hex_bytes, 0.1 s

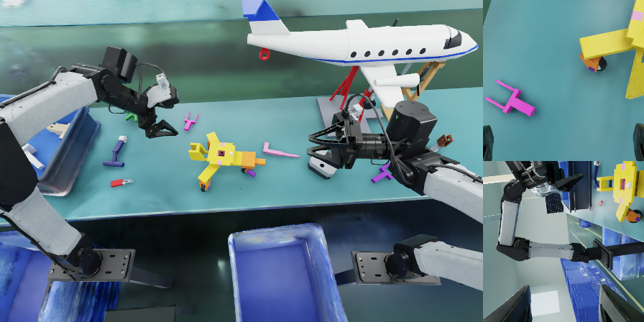R 162 480 314, -99 12 12, 11 99 -8, 48. L -209 573 469, 59 78 19, 24 5 -97, 97. Camera 714, -1 87 49, 100 1 0

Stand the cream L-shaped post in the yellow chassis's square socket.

8008008008008008008127B17BF7C282D7E97C6695
